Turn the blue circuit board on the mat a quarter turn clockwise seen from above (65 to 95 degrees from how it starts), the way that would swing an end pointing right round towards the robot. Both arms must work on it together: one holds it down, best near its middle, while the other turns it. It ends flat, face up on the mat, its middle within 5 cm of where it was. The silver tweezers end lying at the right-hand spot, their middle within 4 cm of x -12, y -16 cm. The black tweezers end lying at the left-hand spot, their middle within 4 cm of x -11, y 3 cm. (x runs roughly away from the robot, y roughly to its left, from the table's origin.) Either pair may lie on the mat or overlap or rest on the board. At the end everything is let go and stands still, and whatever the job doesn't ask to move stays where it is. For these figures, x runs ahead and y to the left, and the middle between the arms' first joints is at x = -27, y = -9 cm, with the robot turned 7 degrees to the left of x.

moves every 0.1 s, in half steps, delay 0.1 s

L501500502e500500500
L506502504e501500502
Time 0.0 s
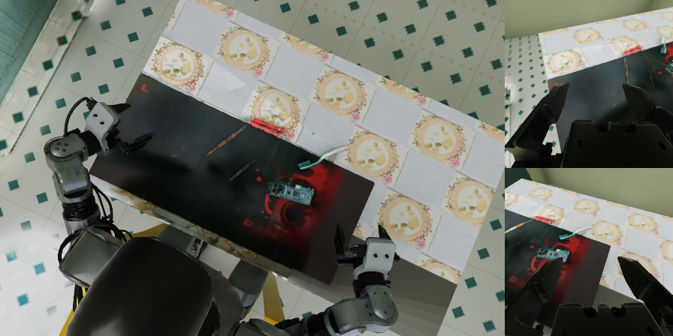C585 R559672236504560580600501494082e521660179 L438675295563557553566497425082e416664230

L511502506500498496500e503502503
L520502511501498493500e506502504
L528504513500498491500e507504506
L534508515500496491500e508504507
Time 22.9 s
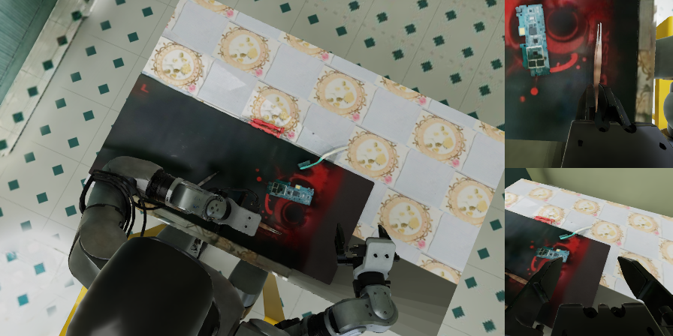C585 R559672236504560580600501494082e521660179 L498705237549585478459499409007e437656262

L503514497
L503508497
L503504497500502500521
L502502495500502500521
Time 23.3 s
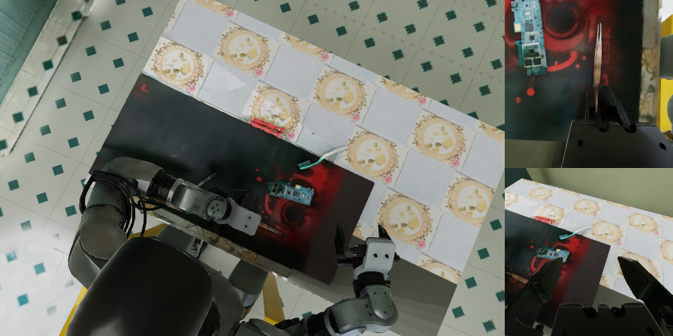C585 R559672236504560580600501494082e521660179 L498707237549585478459499409009e437656262

L501502497500502500514
hold
hold
hold
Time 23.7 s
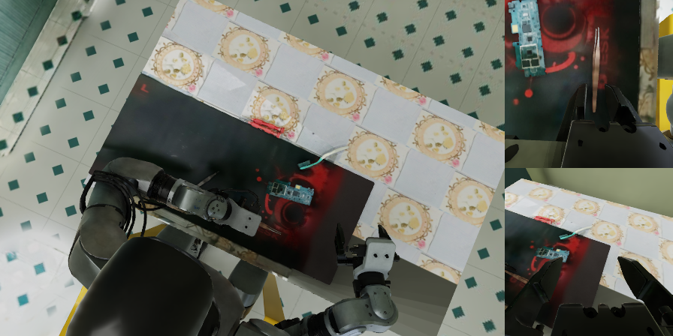C585 R559672236504560580600501494082e521660179 L498707237548584477459499409026e437656262

hold
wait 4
L502472499
L502446499
L516430506489490496500
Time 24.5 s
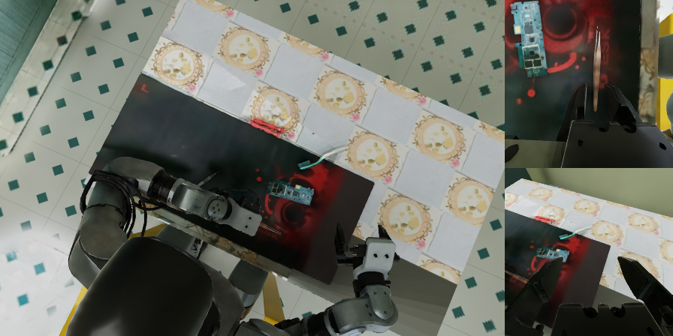C585 R559672236504560580600501494082e521660179 L498705237548585478458500409026e438656262

L527434516483478492500
L540460525479470488492
L544482528475468485492
L547498536476466482491
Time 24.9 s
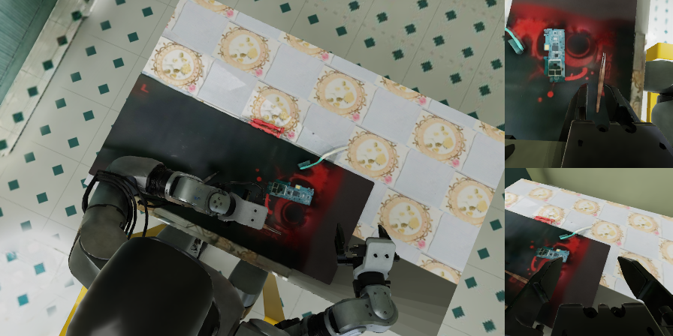C585 R559672236504560580600501494082e521660179 L504696240556580477470494405021e439656262

L550500537478464481495
L551502538482464480493
L551502538482464480495
L533500529490476487500
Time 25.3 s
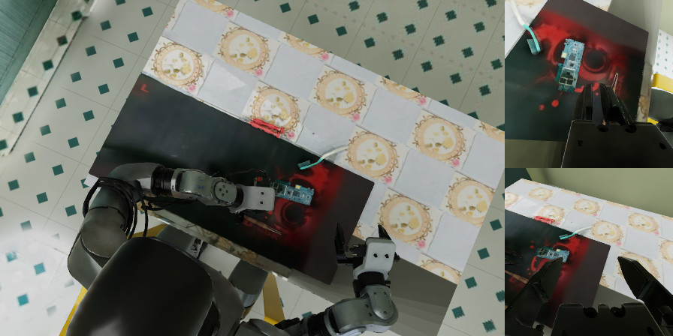C585 R559672236504560580600501494082e521660179 L512697245568570480489483402011e438659259

L530498526491478489500
L526500523491478489500
L529502524490476487500
L517500518496484491500
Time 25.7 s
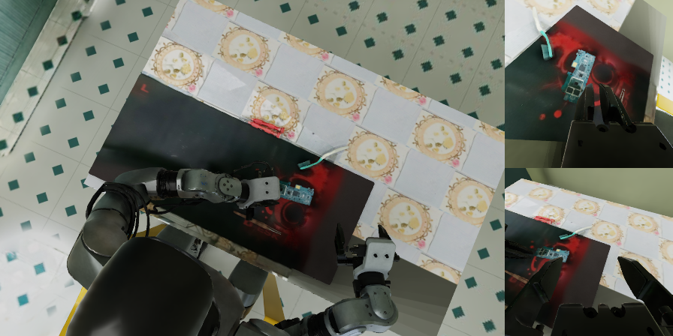C585 R559672236504560580600501494082e521660179 L518697249575564485501476403009e439662256

L514500516497488493500
L512500512497488493500
L514500511495488494500
L515500513495488494500
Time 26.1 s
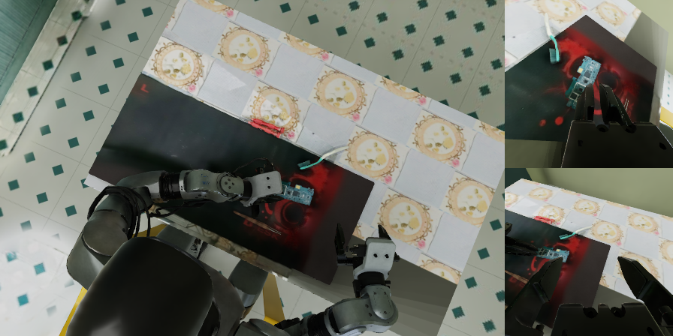C585 R559672236504560580600501494082e521660179 L521697251579560490508474404009e440663254

L511500510496490495500
L510502508497490495491
L510500508497490493491
L508500507497492495500
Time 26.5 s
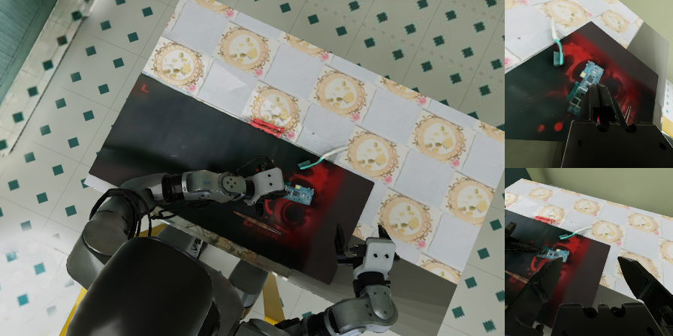C585 R559672236504560580600501494082e521660179 L523698253582557494513471405000e441664252

L504500505
hold
hold
hold
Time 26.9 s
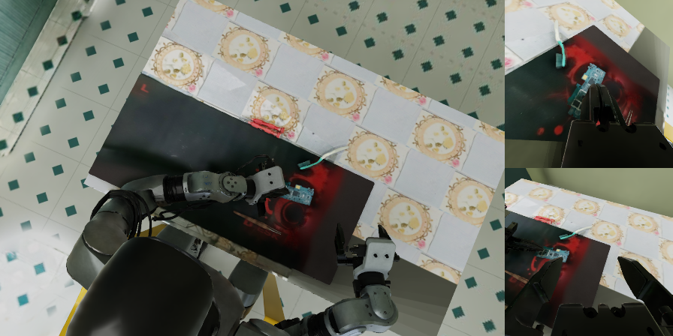C585 R559672236504560580600501494082e522660180 L524698254583556496515471406000e441664252

R498500505500498500500e501500502
R492504517500490500500e507500506
R481508535499478498500e512498512
R469510552498466496500e520496519
R456514567497456495500e525494526
R444520574497448495500e529492530
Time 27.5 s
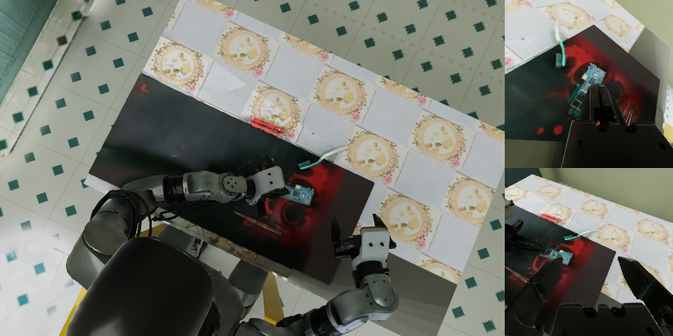C585 R556674242495560580600499508082e524660182 L524698254583556496515471406000e441664251

R435526574495442494500e533488533
R427530571491438491500e535486537
R423536562491434489500e536482541
R422542551488432488500e536478541
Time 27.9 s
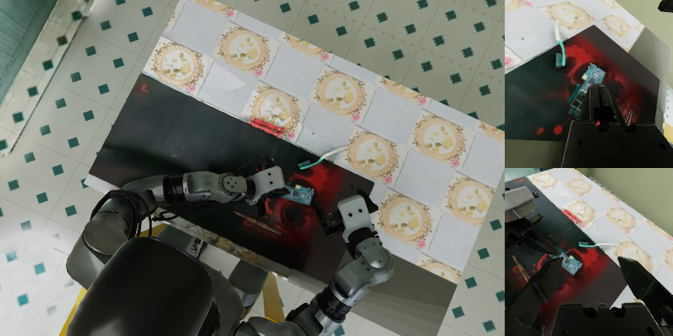C585 R545678255471564571591495541082e530658188 L524698254583556496515471406000e441664251

R428548535487434486500e534474541
R437552520484436483500e534472540
R450554506481440482500e531470539
R466552494481446482500e528468538
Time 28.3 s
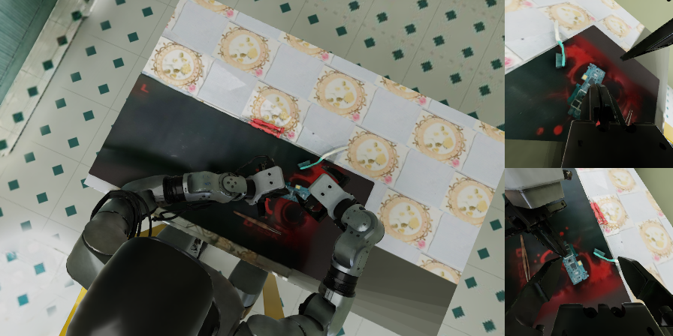C585 R534686261454573550567492574082e536653195 L524698254583556496515471406000e441664251

R483552482481452482500e524468533
R497546475481458482500e522468529
R512538473483464482500e521468526
R522530472484472483500e517470523
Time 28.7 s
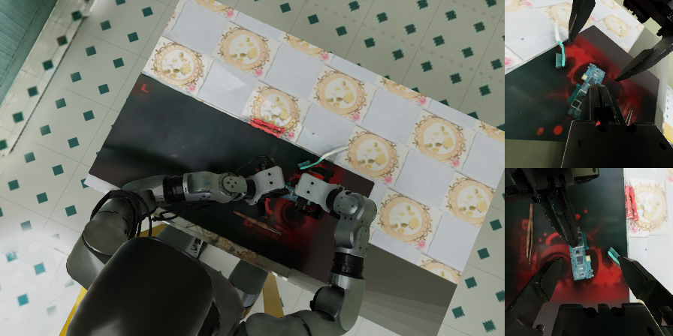C585 R532695257452584526541496591082e541648201 L524698254583556496515471406000e441664251

R527524472485478487500e513474518
R528516479489484490500e511478515
R524508485493488490500e508482512
R518502492497494493500e506488508
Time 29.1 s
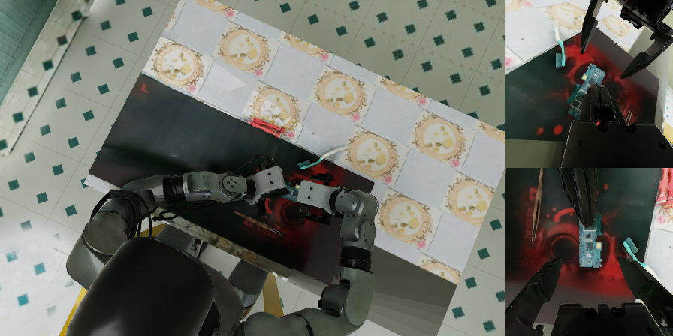C585 R536700251457590511528502596082e543644203 L524698254583556496515471406000e441664251

R512496501e503492505
R506492508
R508490512
R506490513
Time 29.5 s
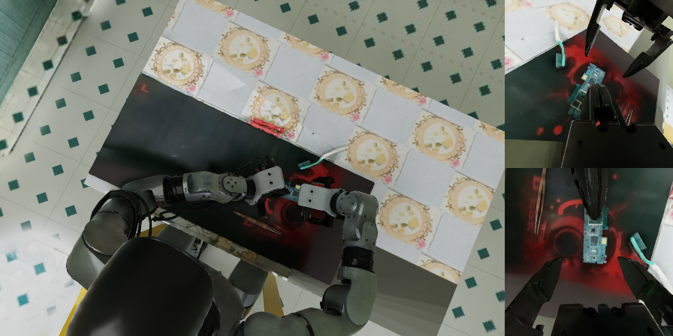C585 R537701250459591507525504597082e543643204 L524698254583556496515471406000e441664251

R506490513
R503494507
R503496505
R503496505
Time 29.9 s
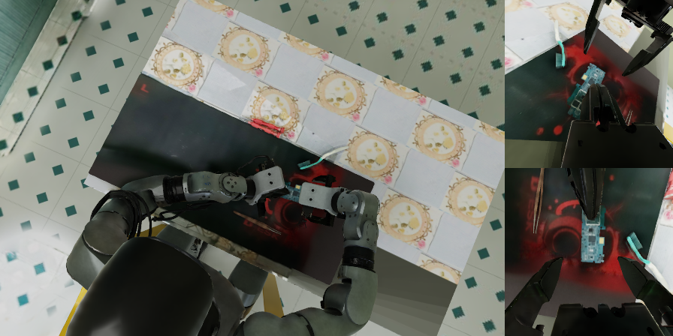C585 R537700251459591508526503597082e544642204 L524698254583556496515471406000e441664251

R502496504
hold
hold
hold
